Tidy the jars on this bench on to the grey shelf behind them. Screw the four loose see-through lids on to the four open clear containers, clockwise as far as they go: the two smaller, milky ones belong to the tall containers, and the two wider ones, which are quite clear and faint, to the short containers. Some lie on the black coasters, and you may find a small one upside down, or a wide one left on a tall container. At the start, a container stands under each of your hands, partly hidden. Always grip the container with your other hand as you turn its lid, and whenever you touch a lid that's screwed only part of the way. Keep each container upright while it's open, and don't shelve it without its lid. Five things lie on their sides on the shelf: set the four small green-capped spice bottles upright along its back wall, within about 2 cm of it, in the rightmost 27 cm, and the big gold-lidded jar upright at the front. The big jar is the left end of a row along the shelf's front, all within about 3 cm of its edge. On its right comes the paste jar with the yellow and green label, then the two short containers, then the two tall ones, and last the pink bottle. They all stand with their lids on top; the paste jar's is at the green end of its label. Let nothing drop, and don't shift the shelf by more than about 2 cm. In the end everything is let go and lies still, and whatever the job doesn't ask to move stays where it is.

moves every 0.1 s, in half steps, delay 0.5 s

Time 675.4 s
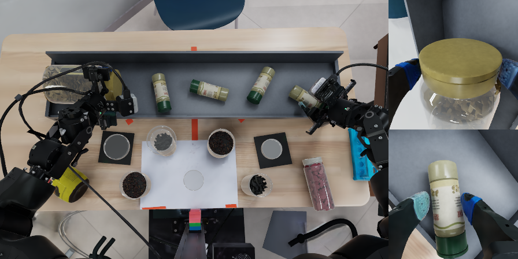C579 R571677309461574555564479574037e584614232 L442671315511571569498570429087e413621230

R505472513513482468490 L492452503511498463490
R505470518515482469490 L485454504510496465490
R504470520514482471490 L478456505510494465490
R507468523512482470490 L473458505510494465490
R509466524512482470490 L471458506510494465490
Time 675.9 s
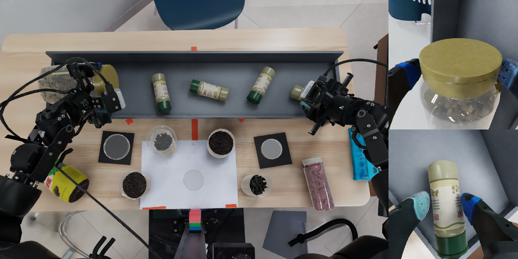C579 R572675310474580554543460581037e585612232 L440662315527563573518571432087e411618227

R509468524512480470490 L469458505509492467490
R507472523512480470490 L467458504509490467490
R508474519512480470490 L471456506509490467490
R503474517511480472490e499506497 L472456507509490467490
R502478510512480470490e501506494 L480456506507488466490
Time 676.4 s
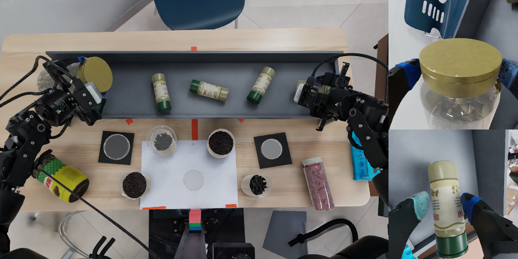C579 R574670314486581557518445582037e586610232 L437653315541549577539567437087e408615223

R500482504511482472490 L483456508509488467490
R495490496510482469490 L490460506508488469490
R503494488509484467490 L492464507509486467490
R500500487508482469490 L493472506508484469490
R501504485506482468490 L497472505509486467490
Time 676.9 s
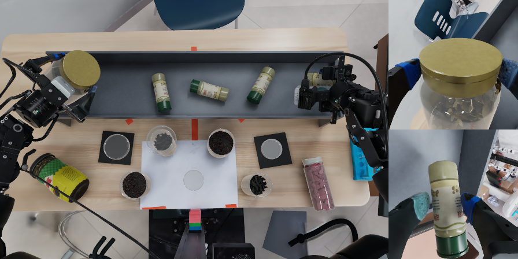C579 R577664318500578563484438576037e586609232 L431645315547532582564552443086e408615220

R505506494505484467490 L492472503511488468490
R508508502505484467490e497518496 L483472503511486468490
R514508518505484467490e490526506 L469474501511484468490
R513510528504484469490 L458474500514484467490
R524508542503486466490 L444476498515484469490
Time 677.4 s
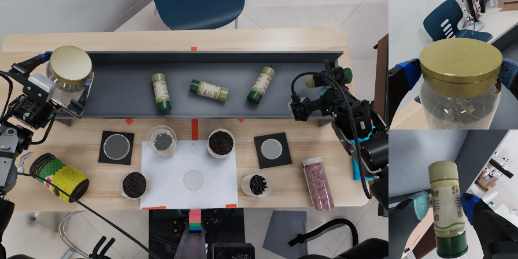C579 R577664316511572568457441569037e587609231 L428641316544519588581535452086e407615219

R528506549502486468490 L439482498513484473490
R519502535502492481490 L456484499510488483490
R517500530502494486490e484520515 L471488502510492487490
R517504530502494486490e482524514 L479492503510496489490
R517506530502496490490 L479494503509494491490
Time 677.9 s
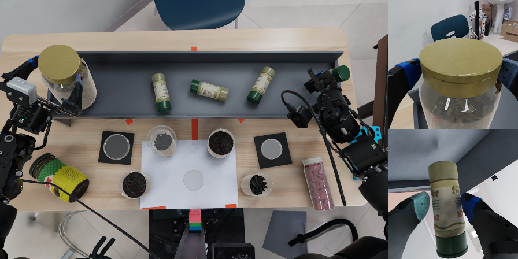C579 R581668319522565573429460558037e584613233 L421637315536502593593511464086e408617217

R512506521502496492490 L479490503510494494490
R513498515503498493490 L486484502509496495490
R508500511 L490490502508498497490
R505504509 L494492504508498497490
R503508508501500498490 L494496504505496498490
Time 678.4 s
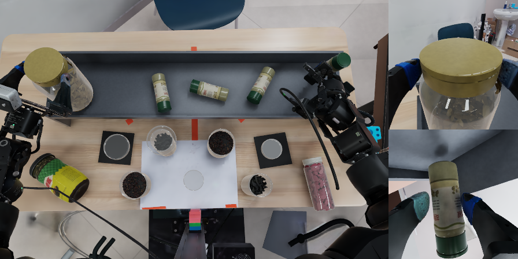C579 R584670326526561575420471552037e581617238 L415639314531496595595502469086e409619217

R504510506 L496496505505498498490
R504510506502498496490 L496500503
R503508504 L496498503
R502506501 L496496503
R501504498 L499496502
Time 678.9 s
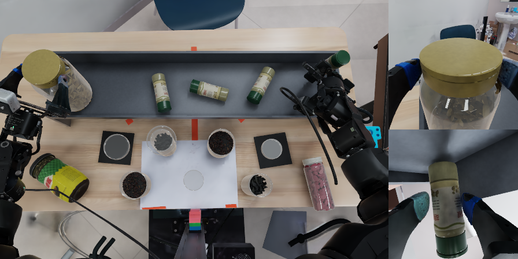C579 R586672329527560575418474551037e578618240 L413641314529494596596500471086e410621217

R499504497 L499496502
R499504497 L499496502
L499496502
L499496502
L499496502
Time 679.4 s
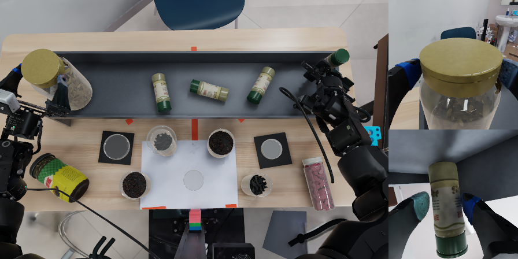C579 R587673330528558577417474550037e577619241 L412641315528492596596499471086e410622218

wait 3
R499500497491500496490
R500498496484502492490
R500496496480502491490
R496494498480500491490
R497496501489500495490
R497498505
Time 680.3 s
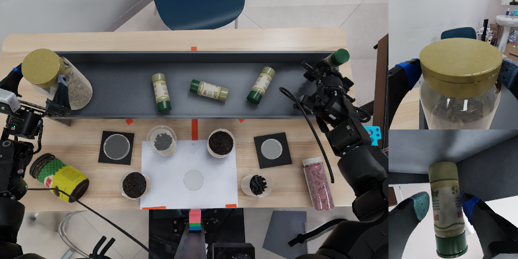C579 R587673330528558576417475550037e577619242 L412641315528492596596500471086e410622218

R500500504
hold
hold
hold
R500498500500500500526 L498500499500500500514
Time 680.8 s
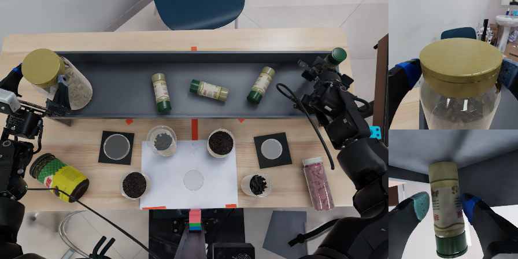C579 R586673329532566568416487552037e576617244 L412641315529492596596500471086e410622218

R500498500500500500526 L498500499500500500509
R501498503502500501519 L500500500500500500507
R501494503 L500508500
R501496503 L501506498
L501506498
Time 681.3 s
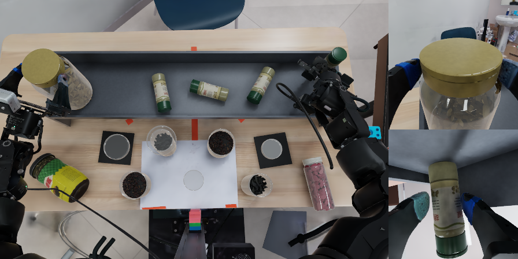C579 R586673329533566568416488553040e576617244 L412641315528492596596500471087e410622218

L501504498
R495488491 L492500470
R491480482 L483496441
R492482485 L487496452
R492488489499498502500 L490500451498498499500
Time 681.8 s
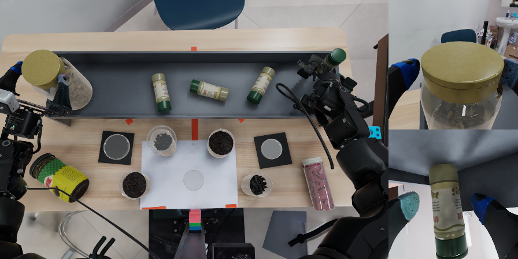C579 R586674329532566567416487552061e576617244 L412640315528491595596500472094e410621218

R493488488 L487500439495496496500
R493486486498498504500 L482508430491496496500
R493492492496496509500 L482518436485488491500
R493500497492492512500 L483538439478482485500
R495502502491490515500 L489550444474482481500
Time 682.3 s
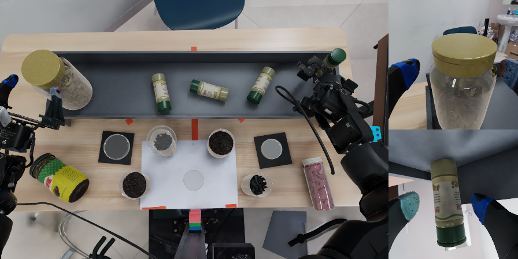C579 R585671327532566568416487552061e578615242 L409640306527491596596499473094e407616212

R499506502491490515500 L490554451472480480500
R497508501489492515500e496504503 L489548457474478481500
R491508500486492516500e492506507 L488544459474476481500
R481500502489494515500 L476548449471470477500e520538401
R474500499488496512500 L465556433467466476500e532544391
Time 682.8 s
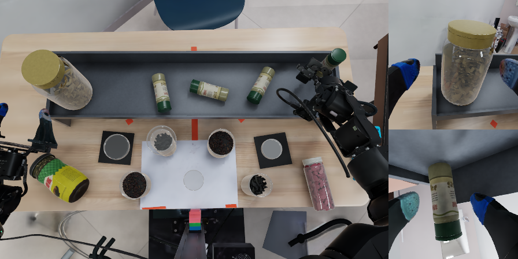C579 R581670324521573565414483548061e580614240 L402645290513501599598486488094e404604206

R467490500489498510500 L464548432471466477500
R460488496487498509500 L474540443476472480500
R451486492484496510500 L486540456479478479500
R443486491484496510500 L482538458481476480500e544546448
R440488491483496512500 L482540458481474480500
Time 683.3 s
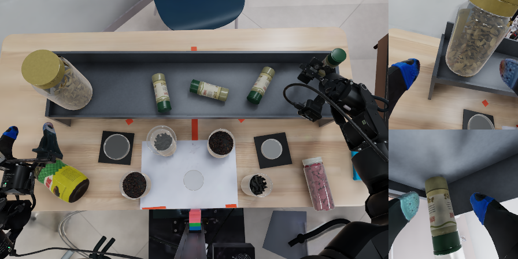C579 R579673323509581558413478545061e579613241 L400655283499518598596472506094e406605198

R442490492482494514500 L484536464483476481500
R445490494482494514500 L486540465481476480500
R452492495481496513500 L484542464480476482500
R452492495481496511500 L485542466481476480500
R454492494483496512500 L484544468482476483500e528536498
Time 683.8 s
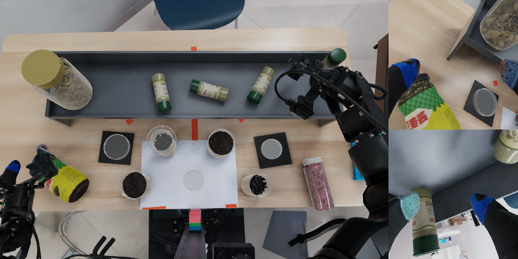C579 R567670321499589545415476547061e577611245 L392669267480545587583460540094e415615180

R473494496490498506500 L488528479490484489500
R483496499494500504500 L493526488491488491500
R484496497491500505500 L493530492489486490500
R478496499493498506500 L497534492490486489500e523540513
R485496499495500502500 L501528494492490489500e528542511
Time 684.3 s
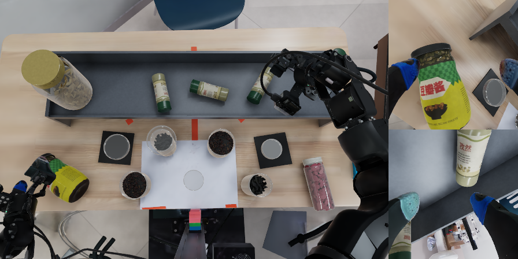C579 R554668319487594531415473546061e573610250 L390679259474563573567457560094e422622177

R490498498495500502500 L496522498494490493500
R491496500 L494516504497494496500
R493498501497500501500 L500514504497496496500
R492498498496500503500 L504518502495496496500e522530515
R492498498 L503516504495496496500e528536515
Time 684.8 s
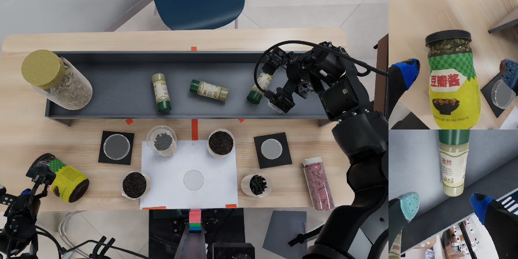C579 R549667318482595524416473547061e571609253 L388687255473572564556458572094e425628178

R494498499497500501500 L500514504498492495500
R495498502 L496508505
L497504501
Le512512503
Le512512503
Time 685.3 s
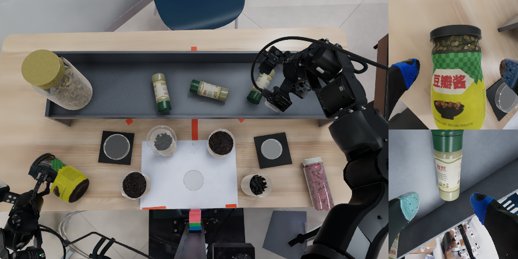C579 R547667317480596521416472547061e569609254 L388691255473576559551459576094e428633181

hold
L498498504
hold
R496518503 L495516511500498500500
R496534505 L491530518
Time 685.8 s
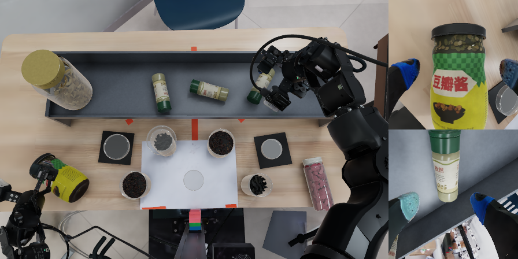C579 R546667317480596520416473548061e568609255 L388693255472577557548459578094e431637183

R495534502499498502500 L494532517500498500500
R496530503 L495524515e509520528
R497524505 L493520514e509520528
R495524502 L497518516
R496520503 L496516509
R497512501 L499512506
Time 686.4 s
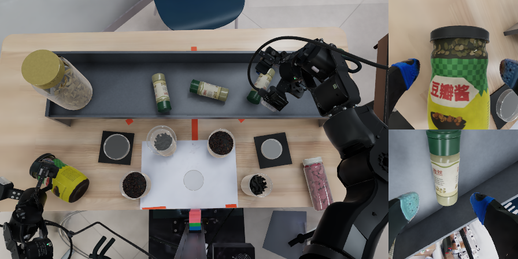C579 R545670318480596520416473547061e567610256 L387696257472577557546459578094e432639186

R497512501 L499512506
R496514503 L498512508
R496516503 L498514510
R496514503 L498510510
R499508502 L499506506
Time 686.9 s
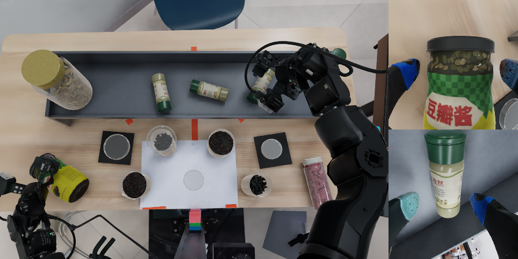C579 R544676319480596519416473547061e564613257 L385701261471577557546459578094e432642192

hold
hold
hold
L502500501500500500471
L500500500500500500471
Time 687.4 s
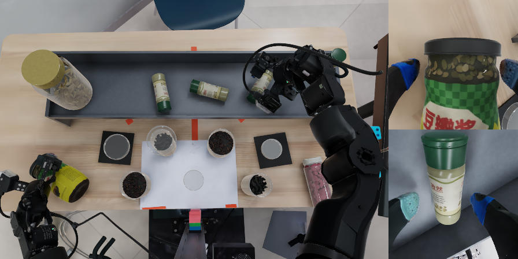C579 R544678319480596519416473547061e562614257 L385703262471577557546458579094e432643194

L500500500500500500482
L500500500500500500487
L500500500500500500487
L500500500500500500487
L508470497506506507490
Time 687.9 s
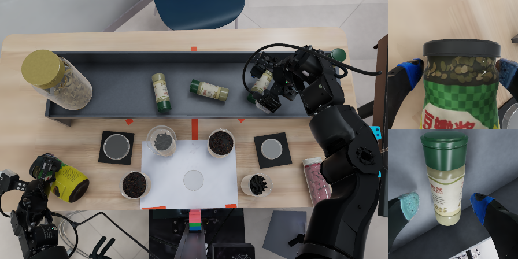C579 R544678319480596520416473547061e562614257 L385703262471577557546459578079e432643193

L515442492508510515490
L523422489514516522490
L524408500520518527490
L530408501521518530490
L539420492517518530490
L544434486514516531490
L547440485514516531490
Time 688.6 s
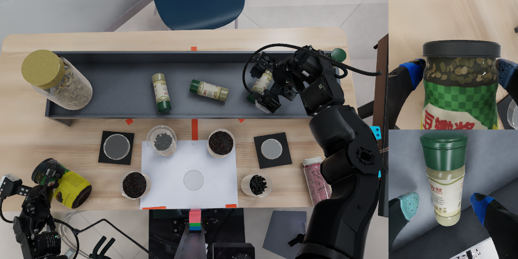C579 R544678319479596520416472547061e562614257 L389699257470576558553463576079e435641187

L556450484512516530490
L562458481512514530490
L564464477510512529490
L564468477510510531490
L561474478510508531490
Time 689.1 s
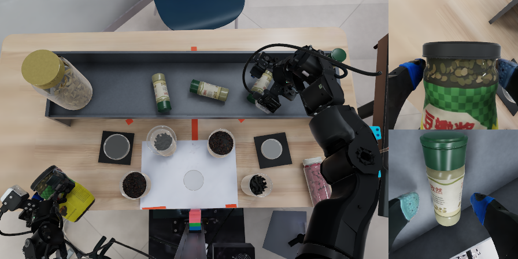C579 R544678319479596520416472547061e562614257 L398686251461562568570473566079e444635173

L559478477510506529490e519468478
L546482482509504524490e499474484
L535488488506506520490
L514486498505502513490
L502482505507500508490
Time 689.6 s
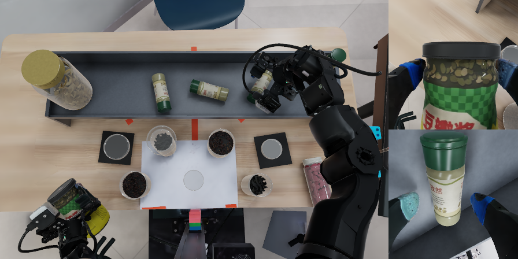C579 R544678319479596520416472547061e562614257 L414683243453550573581491558079e455628164

L497452512508502506490
L497426512507502508490e474462481
L496410514510502507490e467452480
L498410519510504507490
L500438518509504504490
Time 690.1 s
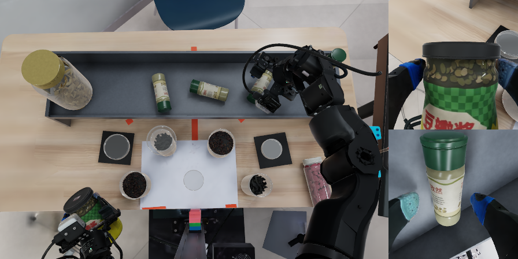C579 R544678319479596520416472547061e562614257 L421683238450545574582499557079e457623161

L495460515508502506490
L494474513508502506490
L496474514508502506490
L496474514510502507490
L496474514510502507490
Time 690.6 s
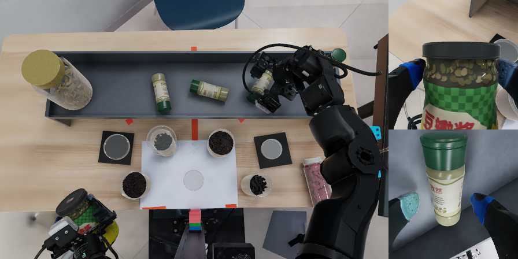C579 R544678319479596520416472547061e562614257 L421673238449545573582500557079e454616158

L495480511506502505490
L498488508
L500492504
hold
hold
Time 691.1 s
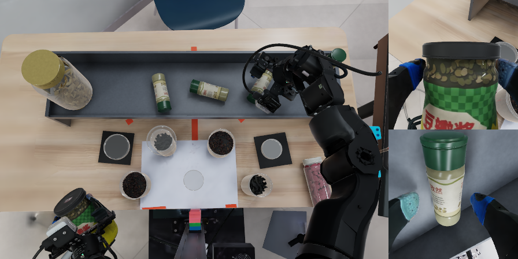C579 R544678319479596520416472547061e562614257 L421671238449544574582500557079e454615158

hold
hold
R500500500501500498460
R500500500501500498460
R501500498500500500472
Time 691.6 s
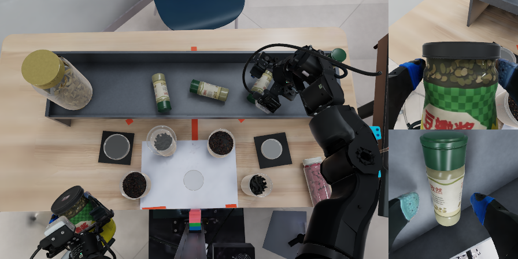C579 R544678319479596520416472547061e562614257 L421669240449542575583500556079e454615158

R501500498500500500485
R501500498500500500485
R500500500500500500485
R507494499501512512490 L507482514509504504490
R512488499502524523490 L514464527516508508490
R520484500505528527490 L525452536523510508490
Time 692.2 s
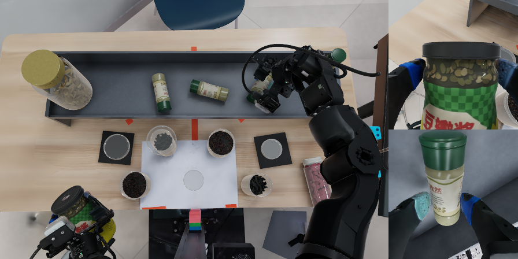C579 R543678320480596520416472547035e562614257 L421669240449541575583500556079e454615158

R517484501507528528490 L531454541523512507490
R512484503506528529490 L533454542524512505490e479512508
R514484504505528527490 L533454542523512507490e476516509
R513486506505528527490 L536454546523514507490
R513486506506528529490 L537454548523512507490
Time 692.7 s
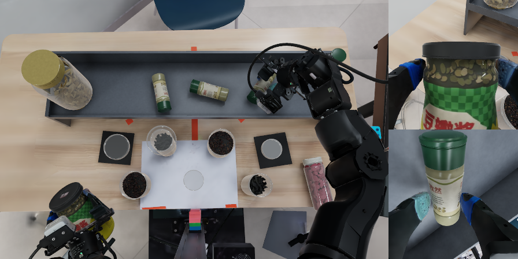C579 R546677319471593524427462557035e566615254 L423663243450532581585500553079e453616158

R514486507506528529490 L537454553525512507490
R516486508507528528490 L538454556527512508490
R514484509507526528490 L539458558527514508490
R512482508506526529490 L541464559524514509490
R514482509506528529490 L545466559521512508490
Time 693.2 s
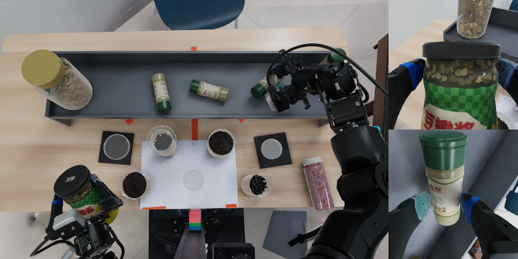C579 R548674320458583536451446569035e571618248 L429654252457516589590498544079e450619160

R514482507507528528490 L550466559521512508490
R509486504506516516490 L533478538514510502490
R507486503505514518490 L536478532512510503490
R507480508506522525490 L546476537513510506490
R508484506506516516490 L542474533514510504490
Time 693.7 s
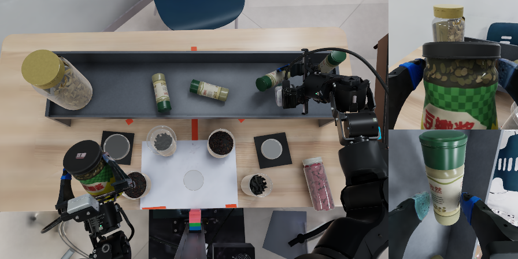C579 R552671322449568552488434574035e574622242 L439643267467494594594498533079e449630167

R506486501506516516490 L544472529514510502490
R504480502509522524490 L549472532513510506490
R504482502508516517490e513498482 L544476528510510502490
R504488497506516516490e514496480 L546472528513510502490
R504484497508520521490 L551470533514510504490
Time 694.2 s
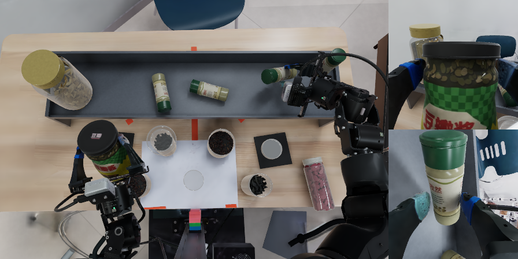C579 R554669322448559562510433573035e576625238 L448639275475483595597499525079e449637173

R499486497508514517490 L545472526512510503490
R499490493508516517490 L544470528514510504490
R497484492509524524490 L549472536514510504490
R494488484509526528490 L552468549518512504490
R490490480509526528490 L546470553520512505490
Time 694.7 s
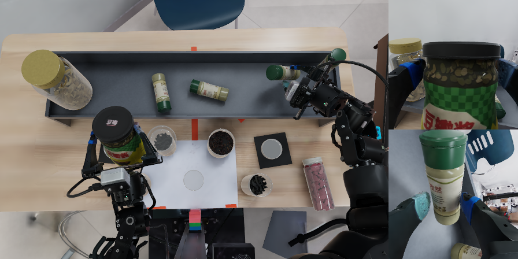C579 R556666322451547574536434566035e578626231 L458634282484475595598503517079e451643181

R492490481509526528490 L514486555519506502490
R489492481510526529490 L492496554518502500490
R492496485510526529490 L466508553516496499490e484510561
R493496488508526530490 L455514549513494500490e479506559
R502498496507528528490 L450516545513494502490
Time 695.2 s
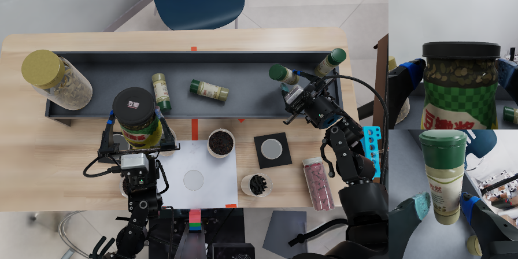C579 R556665319458535584557439555035e578630224 L467629290493466594599505509079e452648190

R505496503509528528490 L445518542512492499490
R505494504507518519490 L467506528509496500490
R511496510507516519490 L465508528507496499490
R522496519507524523490 L458510529512496497490
R530500530507530528490 L444518533511492496490
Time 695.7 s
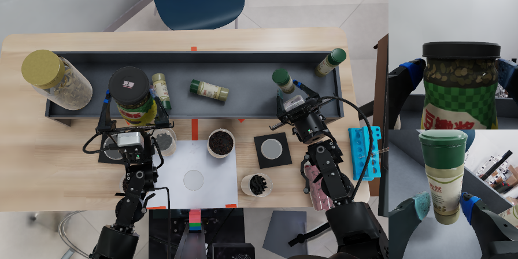C579 R555665315474521594583455533035e575635215 L460633302491456589599504511079e451651204

R534500536507528528490 L445520532508490497490e487494547
R541498544509528528490 L460516528507494499490e488494545
R543500545508528526490 L473512525506498501490
R529498532506520516490 L487504518505500498490
R523500526505514513490 L490502513505498498490
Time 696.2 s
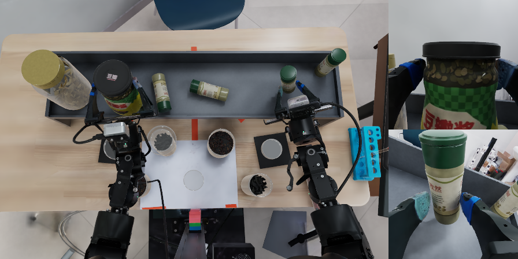C579 R559667317490514598595473514035e569640216 L449640308486452587599502517079e450651211

R523500526505514513490 L491498509507498499490
R522500524505514513490 L495500511505500498490
R517498521505510509490 L495498511506500496490
R511494514505506504490 L498492510506500496490
R506498510505504504490 L498494508
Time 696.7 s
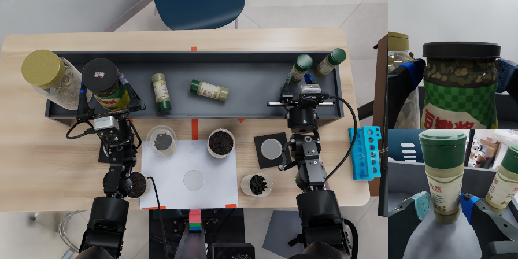C579 R566668325505510599599490496035e562644222 L442646311483451586598501520079e448650218

R503502508 L501498507
R503506508 L500502509
R503506508504502502490 L500506509
R503510508 L500510509
R500508504 L500510509
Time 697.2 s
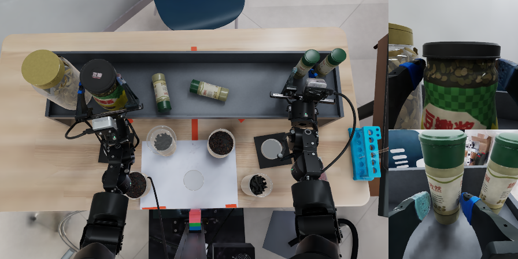C579 R570670329513509599599498487035e559644227 L440648312483449585598501520079e448650220

R499506502 L500510509
R497504501 L501508507
R497504501 L501508507
R498506499 L501508507
R498506499 L502508505
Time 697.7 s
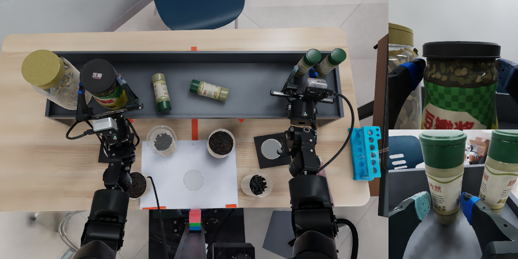C579 R572671330514506599599500486035e558644230 L440648312483446583598501520079e449650222

R498504499 L503508504
R497502501 L501506503
L501506503
R498504499 L500506500
L500506500
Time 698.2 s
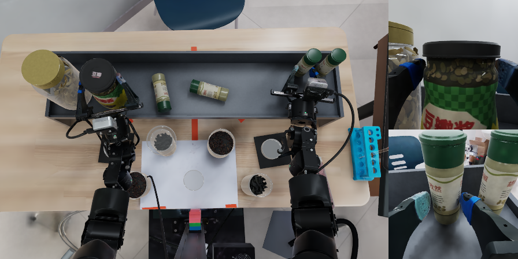C579 R572671330514506599599500486035e557643230 L440648313483447583598500521079e449650223

L500504500
L500504500
L500504500
hold
R498502499499500502522 L500502500500500500516
R498502499499500502522 L500502500500500500516
R500498500500500500516 L500500500500500500513
R504490502
R504492502
R501494503
